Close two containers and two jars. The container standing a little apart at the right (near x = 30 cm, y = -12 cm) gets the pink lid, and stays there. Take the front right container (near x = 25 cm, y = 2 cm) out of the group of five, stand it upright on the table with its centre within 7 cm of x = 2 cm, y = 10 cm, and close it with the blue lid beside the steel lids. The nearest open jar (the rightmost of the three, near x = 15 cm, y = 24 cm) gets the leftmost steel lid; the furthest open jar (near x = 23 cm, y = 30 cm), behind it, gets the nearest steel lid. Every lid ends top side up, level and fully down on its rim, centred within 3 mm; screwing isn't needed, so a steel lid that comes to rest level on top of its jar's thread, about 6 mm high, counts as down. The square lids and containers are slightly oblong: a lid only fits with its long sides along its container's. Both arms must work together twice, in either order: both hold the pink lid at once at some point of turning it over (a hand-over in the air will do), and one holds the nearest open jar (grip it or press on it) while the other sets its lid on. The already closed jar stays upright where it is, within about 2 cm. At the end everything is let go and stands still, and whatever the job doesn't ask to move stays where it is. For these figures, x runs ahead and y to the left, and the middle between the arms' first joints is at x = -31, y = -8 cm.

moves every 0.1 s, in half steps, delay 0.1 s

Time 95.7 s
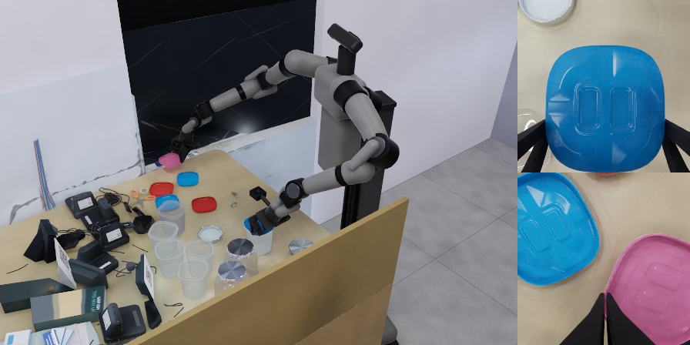C534 R420816728478596480407486533002e511732753 L504801605464585539575501566088e587702571

L511498498520500516490
L504492501522500517490
L499492504515500512490
L494492504508500507490
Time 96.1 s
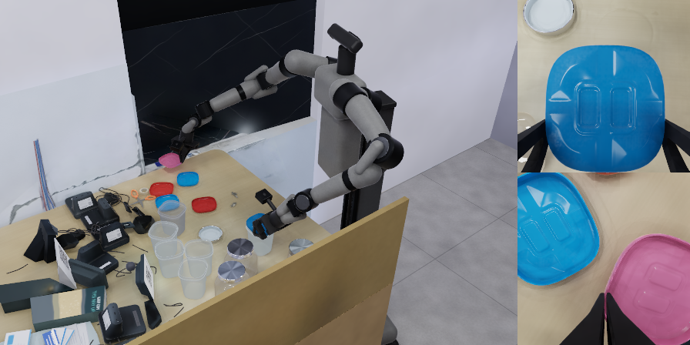C534 R420816728478596480407486533002e511732753 L506802605456576549575501566088e590703570

L491492507505502504490
L490492509
L490494509498502499490
L492496510493500495490
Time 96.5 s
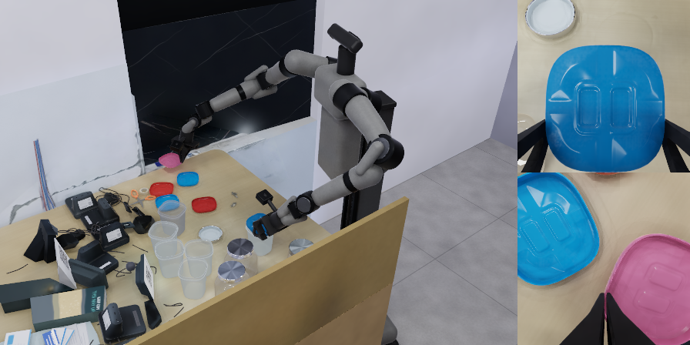C534 R420816728478596480407486533002e511732753 L506802605456576549575501566088e589703570

L495500509489500490490
L494500511489502490490
L498502510491502490490
L501504509490502492490
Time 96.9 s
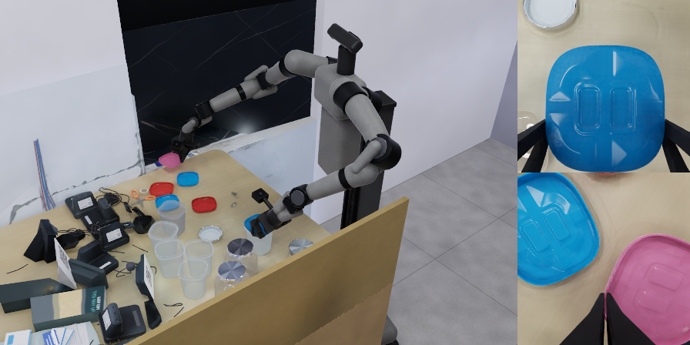C534 R420816728478596480407486533002e511732753 L505803604463583541574500567088e587703571

L500502506490502492490
L498504510492502493490
L499502508495502496490
L501500509
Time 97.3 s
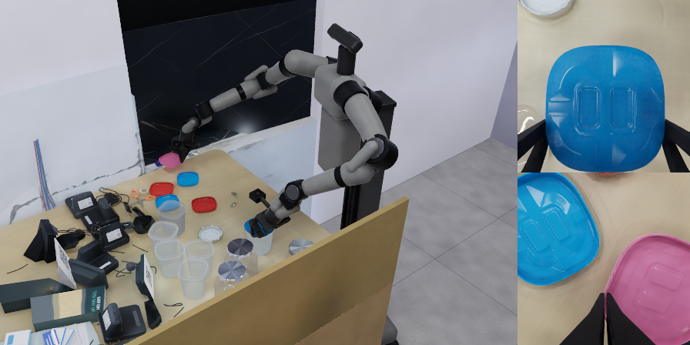C534 R420816728478596480407486533002e511732753 L504803604466587537574501567088e586703571

L504500508
L504500506
L502500505
L502500505
L503500503
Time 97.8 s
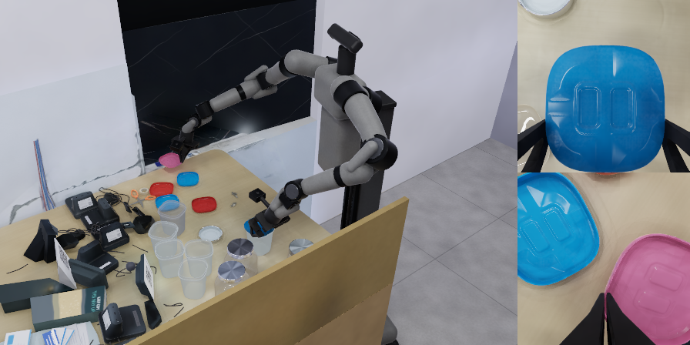C534 R420816728478596480407486533002e511731754 L504803605466587537575501566088e585703571

L503502503
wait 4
R509488486491500495499
R520476473483498489499
R537452452469496480499
R551436438461496473499
R555422431455494471499
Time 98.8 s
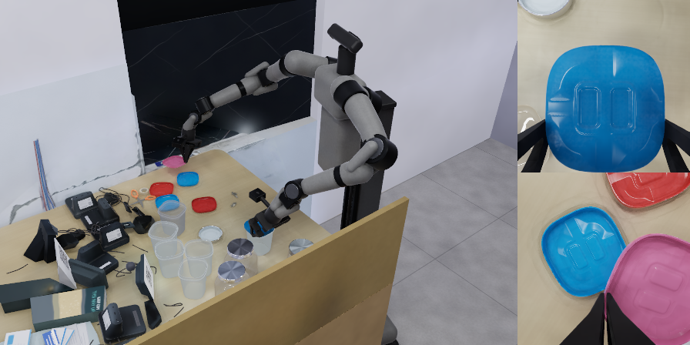C534 R430805715496590456405510530001e512728758 L504803605466587537575501566088e585703571

R561420429452494467499
R565424428450494467499 L501500503500500500514
R564424424450494467499
R564424424450494467499
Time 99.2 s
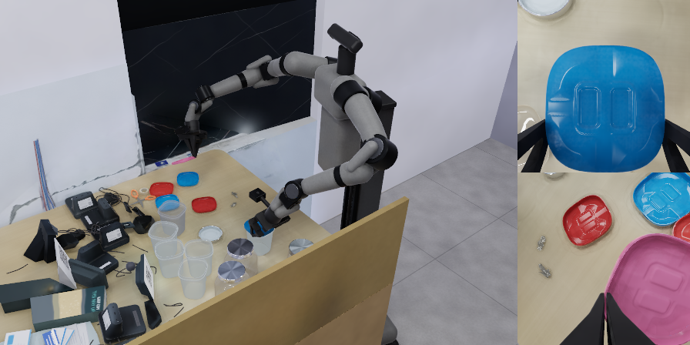C534 R441790700515570430409538518001e514725761 L505804605466587537575501566090e586703571

R564422424451494465499 L495496496
R564422424451494465499 L489492494
R563422421449494466499 L491494495
R563422421449494466499 L501490485
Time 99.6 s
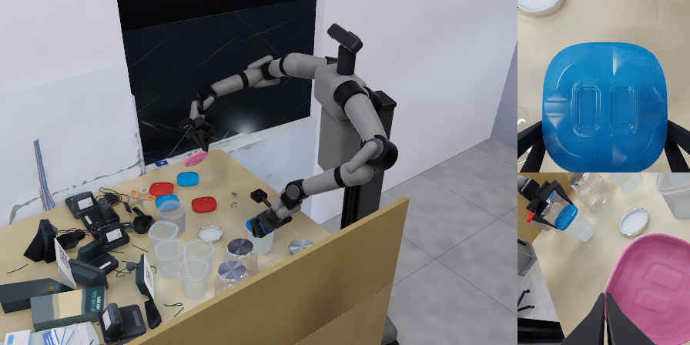C534 R456771682534530411424565493001e516727761 L506804606467587537575500566090e586702571

R564422419449494466499e508526495 L512486474
R565420417447494465499e510532491 L515460478
R564420419447494465499 L507436486
R564426419449494466499 L498438495
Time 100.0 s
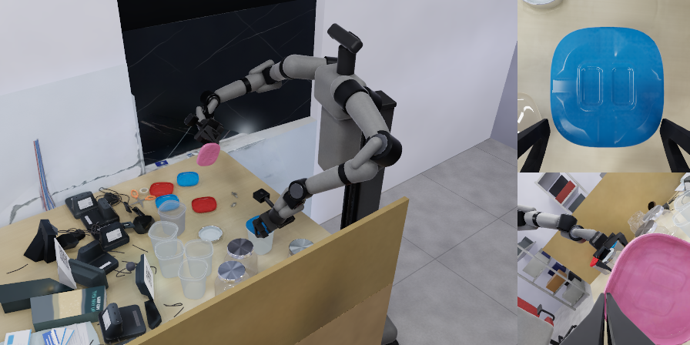C534 R469753666540486409442572463001e518734759 L507796603466587537575502566090e589698571

R561434420453496466499 L502460494
R550442435461496473499 L506484496
R541452447468496477499 L506496500
R524468464478498485499 L506500500
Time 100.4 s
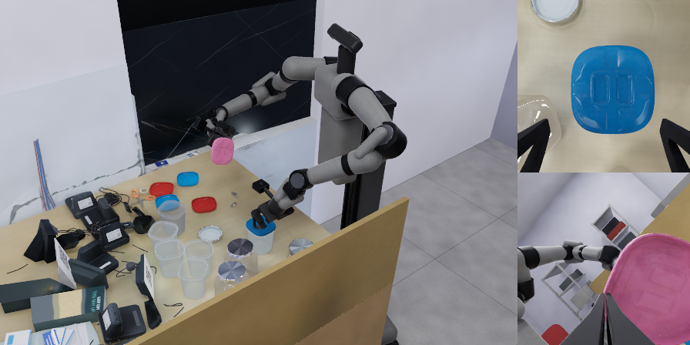C534 R478742655538458417455570444001e520741756 L507792602466587536575502566090e591694571

R518480475485500490499 L506500500
R506492489493502495499 L506502502
R502498494 L504502501
R497500497
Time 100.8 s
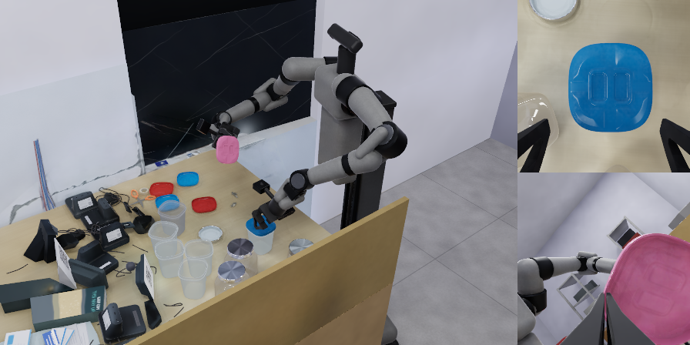C534 R480740652537452421459568439001e521745754 L508792602466587536575501566090e591694571

R497500497
R497500497
R497500497
hold
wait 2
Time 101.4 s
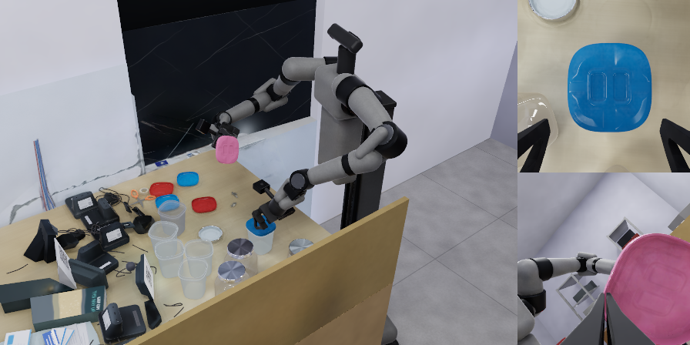C534 R480740652536451421459568439001e521745754 L508792602466587537575501566090e591694571

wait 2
L490490509507504509500
L481482516513506516500
L467466526523510530500
L455456535532514540500
L449450534536516545500
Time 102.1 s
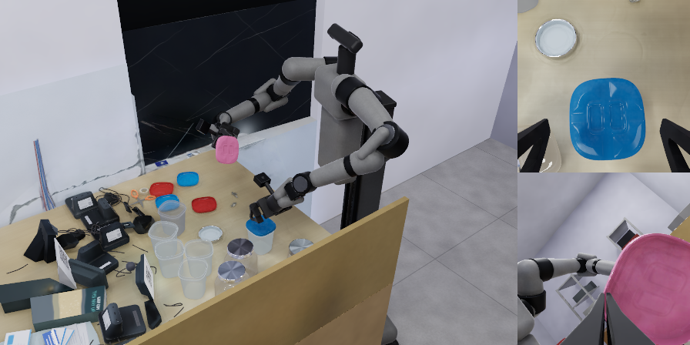C534 R480740652536451421459568439001e521745754 L501785609454571554580506560090e591695571

L449450541540516549500
L445448550541516549500
L446448553543518550500
L445446552543518552500
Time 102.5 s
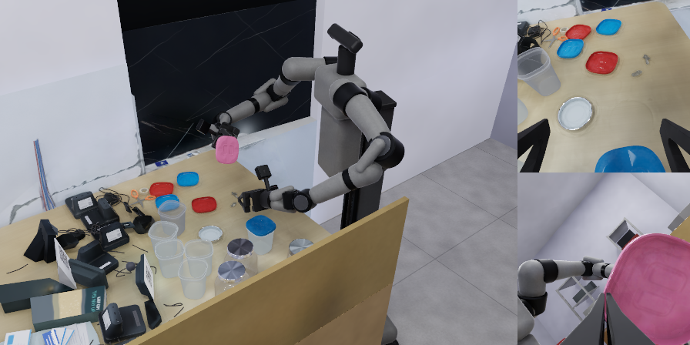C534 R480740652536451421459568439001e521745754 L491773618444534576583519553090e588706571

L446446555543518550500
L448446555542518548500
L448446553540516547500
L459448553530512535500
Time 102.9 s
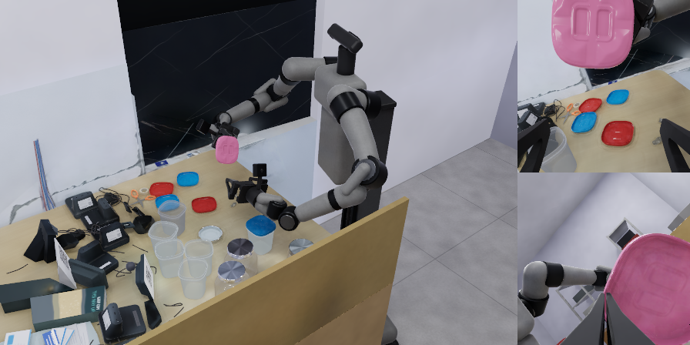C534 R480740652536451421459568439001e521745754 L481762627450492586580533550090e580724574

L469448555520508522500
L484458537508502512500
L489466524504500506500
L494482511
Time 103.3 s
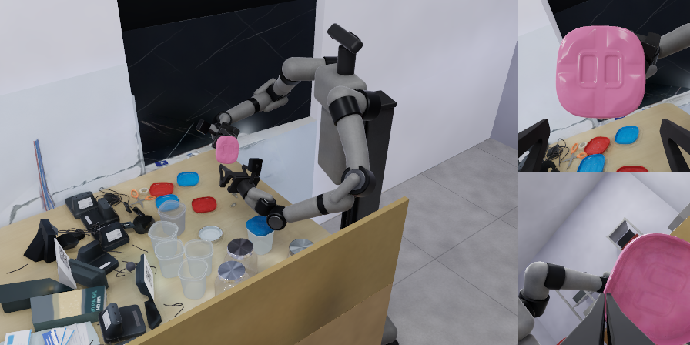C534 R480740652536451421459568439001e521745754 L477754635454479586579535551090e575732577

L497498503
hold
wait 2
L489508513501500503500
L479514522503502503500
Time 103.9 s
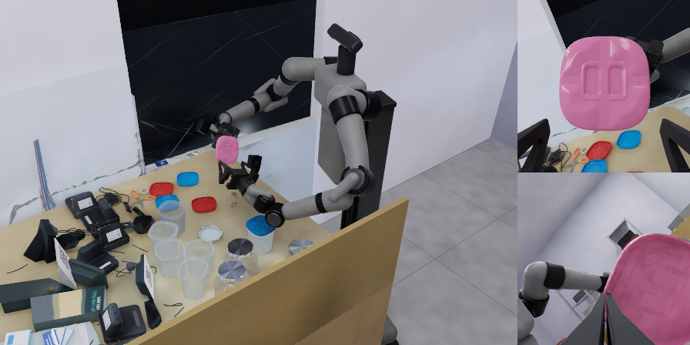C534 R480740652536451421459568439001e521745754 L477754636454479586579535550090e574733578

L474506529505502504500
L480500527503502503500
L487488523
L492480516
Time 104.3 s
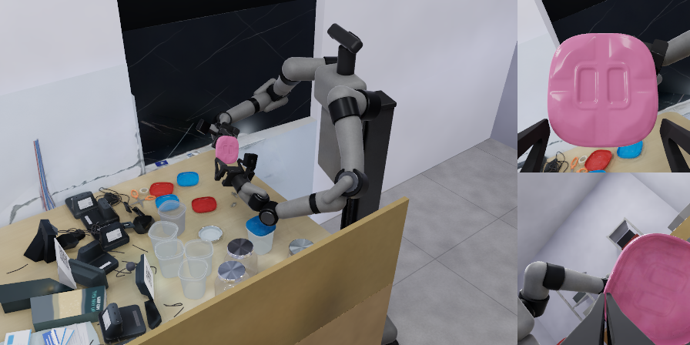C534 R480740652536451421459568439001e521745754 L473754641456476586579535550090e571736580

L496480511
L500482513
L500492506
hold
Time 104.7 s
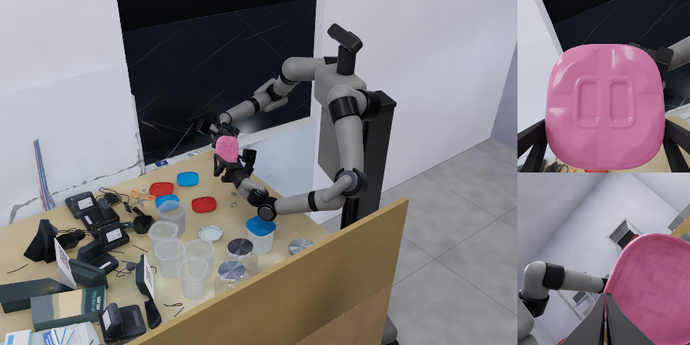C534 R480740652536451421459568439001e521745754 L473751643456476586579535551090e571736580

hold
hold
L500500500499500502488
L498500499499500502488
L500500500499500502490
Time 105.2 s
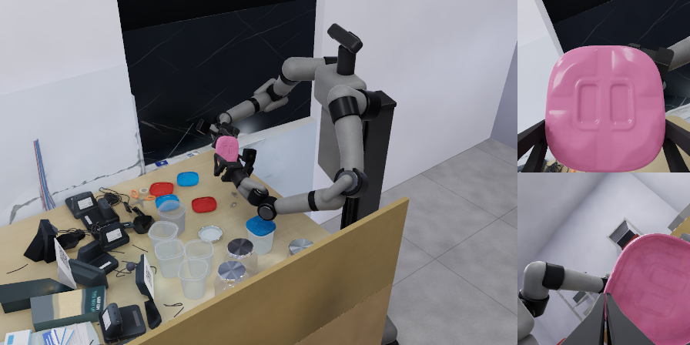C534 R480740652536451421459568439001e521745754 L473751643455476586579535551088e571735580

L500498500499500502490
L500500500500500500491
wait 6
R500500500500500500523
R500500500500500500523
R500500500500500500517
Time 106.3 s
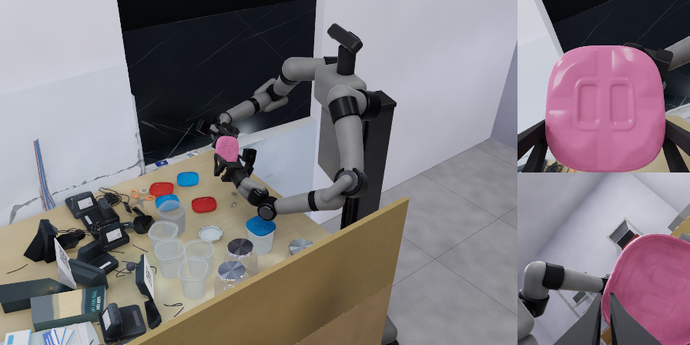C534 R480740652536451421459568439022e521745754 L473751643455476586579535551088e571735580

hold
hold
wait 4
R492510516
R485522535
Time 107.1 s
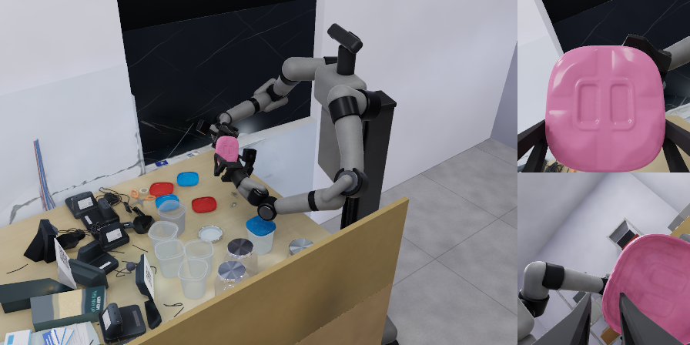C534 R480740652536451421459568439023e521744754 L473751643455476586579535551088e571735580

R482542555514496514540 L491510490496494492490
R479556567528494527540 L479520482491488484490
R486550561540490542540 L463540463485478467490
R496536545545486551533 L450548452480472456490
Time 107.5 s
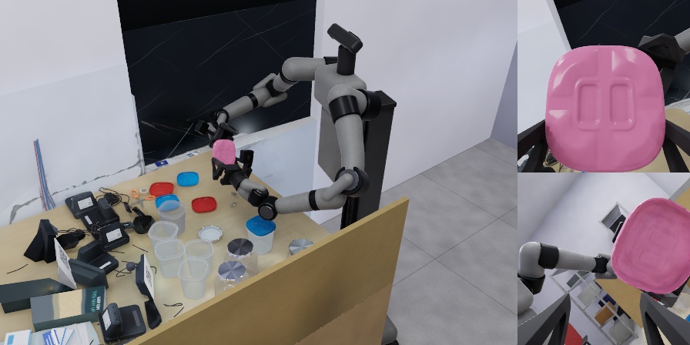C534 R478751663546470416451570448068e520738758 L469757640446487583578528555088e571731578

R503530539548484554521 L441556440476466449490
R505526538548484554508 L438554437474464448490
R503532539548484554500 L439554439474464448490
R500536540548486554500 L439554441476464449490
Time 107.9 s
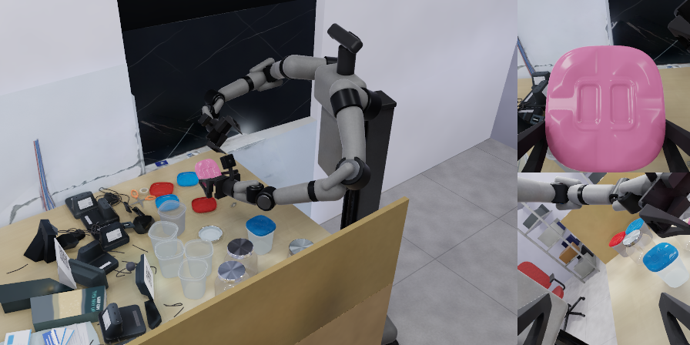C534 R479758670558518421431563464089e517724763 L456770627429526565569510572088e568723576

R502534541548486554500e496416522 L437552445476464449490
R502534541550486555500e499416519 L435554446476464449490
R502532541549486552500 L438552449478464451490
R504534540548486548500 L438550456479466452490
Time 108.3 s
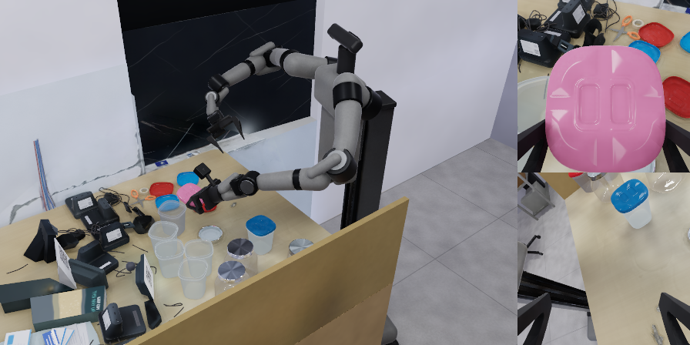C534 R479765678547568443412539474089e517710767 L444786612434567535547500589088e554719582

R501530537541488539500 L442540485485474465490
R500522530532490533500 L445534511490482475490
R498514523523496524500e502466501 L465526530496494488490
R503510516516498514500e501468498 L479516535
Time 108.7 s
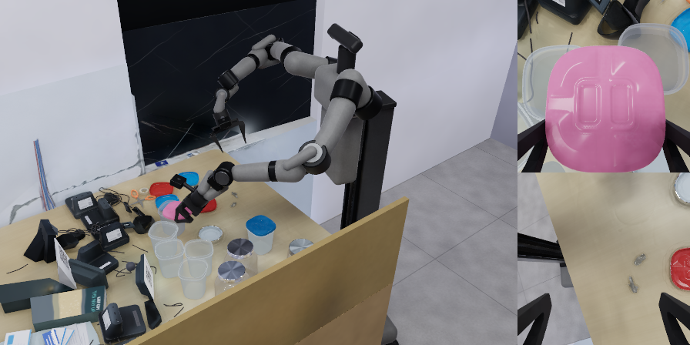C534 R480770682535584460407527475089e517705767 L435792612442578523536499593088e542719589

R493500512509498510500 L493508512
R493496508504500506500 L497504503
R498500506
R500500506
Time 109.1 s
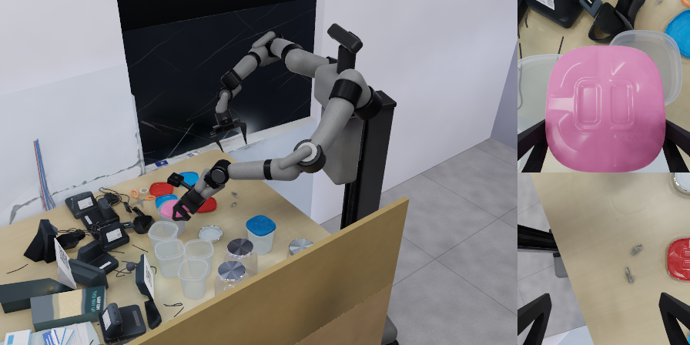C534 R479770683532587463406524476089e517702767 L434792615442578524537499593088e540720592

R500500504
R500500504
hold
hold
hold
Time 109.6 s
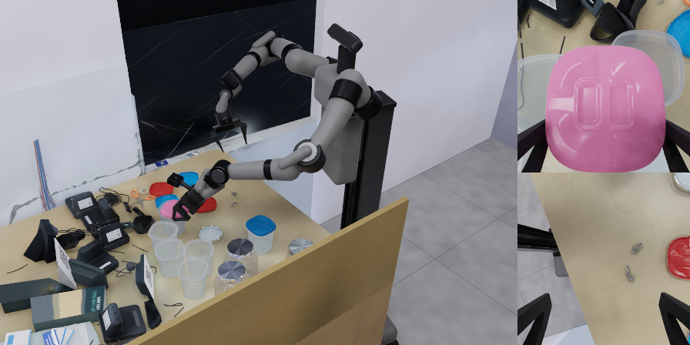C534 R479770684532587463406524476089e517702767 L434792614442578523537500593088e540721592

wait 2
L496502516502500505490
L491504529503502510490
L488510549506504517490
L484508567508506520490
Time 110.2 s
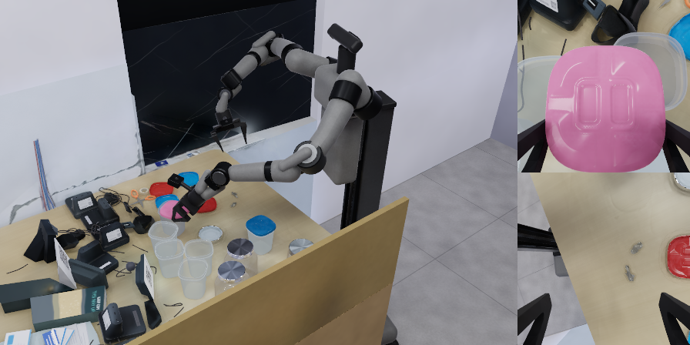C534 R479770684532587463406524476089e517702767 L432793617436573524536501593088e540723593

L486512565508506518490
L489516558507506515490
L495518537505504510490
L501520522502504505490
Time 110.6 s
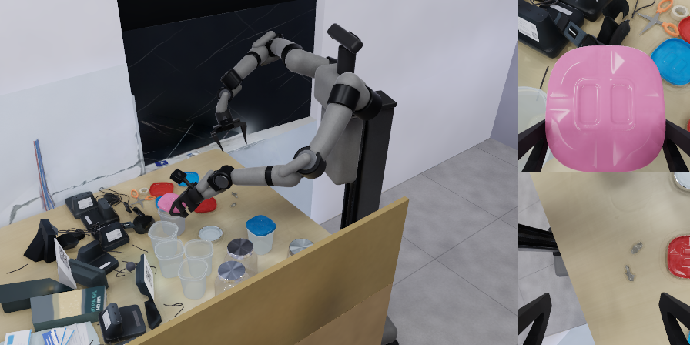C534 R479770684532587463406524476089e517702767 L429795628429565529539501592088e540729595

L502520507
L503520503
L503514510
L503510510
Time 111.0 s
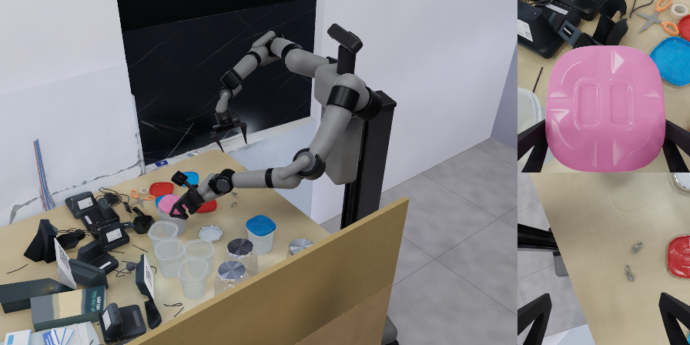C534 R479770684532587463406524476089e517702767 L429798627429564529539502592088e540731597

L502512507
L502518507
L498514510
L493508512
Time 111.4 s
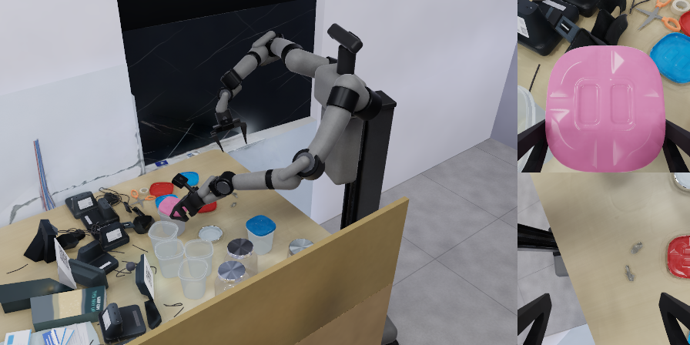C534 R479770684532587463406524476089e517702767 L429801628429565529539502592088e539732598

L487498512
L486496510
L488496510
L488496510
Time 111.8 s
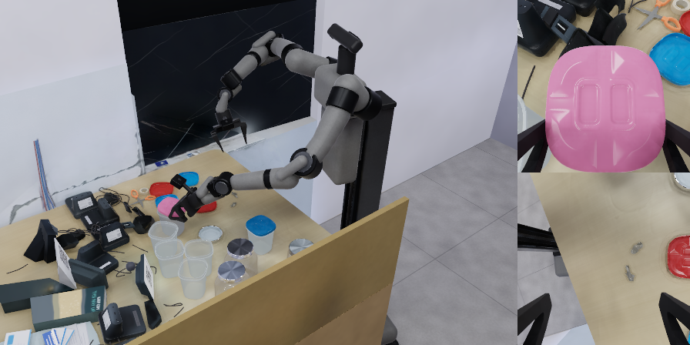C534 R479770684532587463406524476089e517702767 L427802629429565529539502592088e538732600

L490496511
L491496507
L495498507500502496490
L498500506498502493490
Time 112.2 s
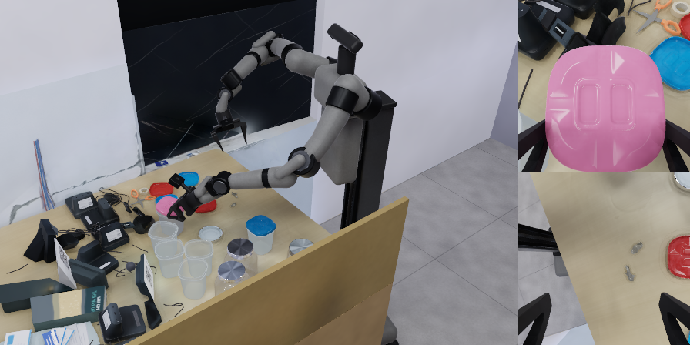C534 R479770684532587463406524476089e517702767 L426802630430565529539501592088e536731603

L499504504496502488490
L499506502493502485490
L501506503494500483490
L500506504494500483490
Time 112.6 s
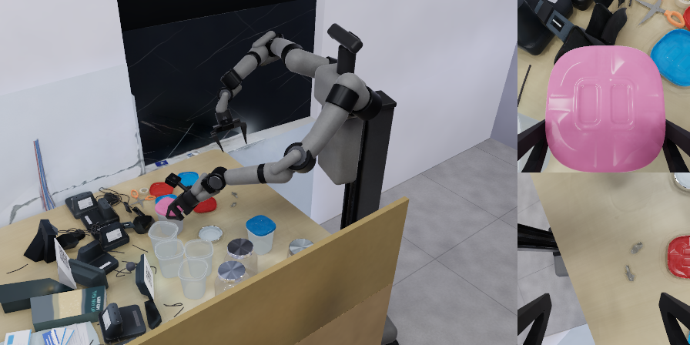C534 R479770684532587463406524476089e517702767 L426803630436572526539501592088e533729605

L501506503495502485490
L505508504495502485490
L504504501497502490490
L504502501
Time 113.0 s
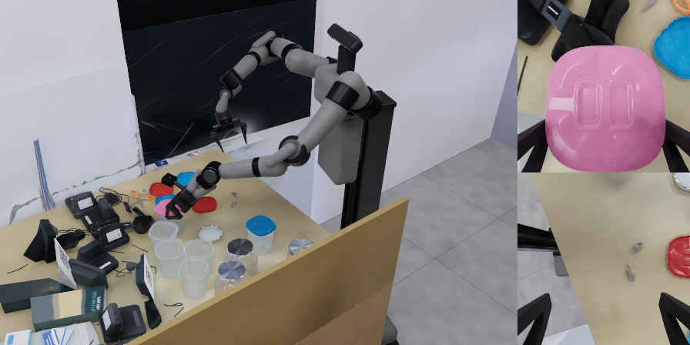C534 R479770684532587463406524476089e517702767 L425803630442578524540502592088e529726609

hold
hold
L504502501
L504502500
L502502501
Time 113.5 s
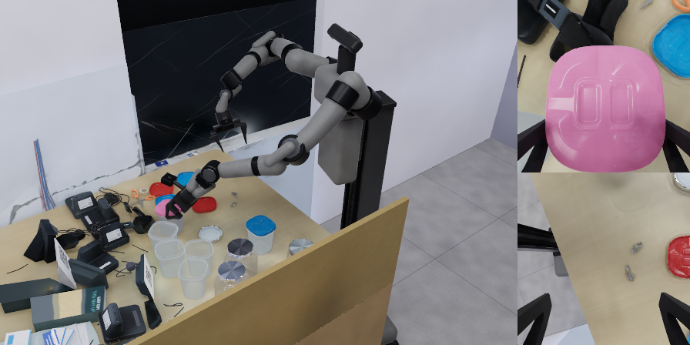C534 R479770684532587463406524476089e517702767 L425803630443578524540501592088e529725609

hold
hold
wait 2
L501502498500500500514
hold
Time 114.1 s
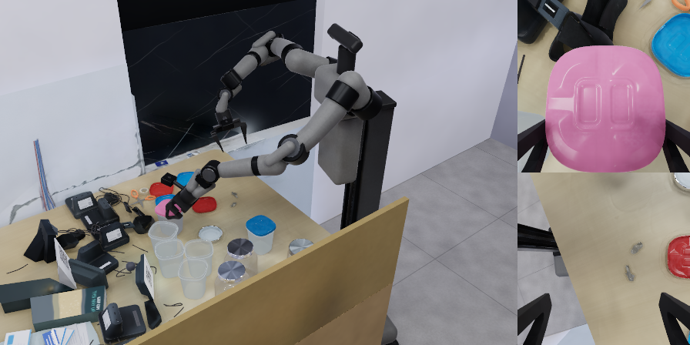C534 R479770684532587463406524476089e517702767 L426803630443579524540501591088e529725609

hold
hold
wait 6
L512494496
L524490492
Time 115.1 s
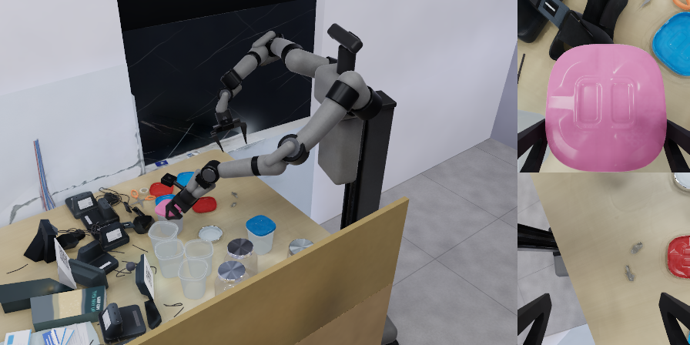C534 R479770684532587463406524476089e517702767 L427802630443578524541501591090e531725606

L530462483
L528436481
L519422484
L510416485
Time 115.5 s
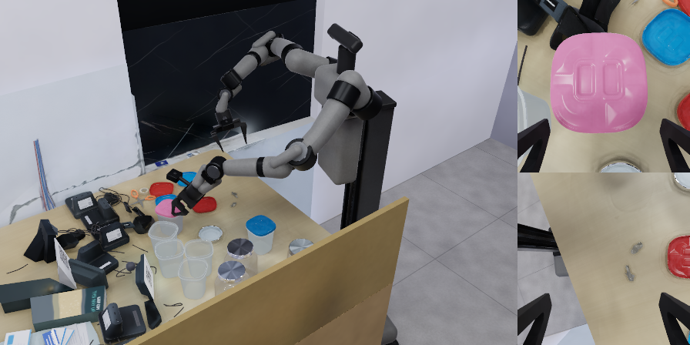C534 R479770684532587463406524476089e517702767 L432793628444579525541500591090e534723599

L509442488
L509466488
L507484494
L505494498
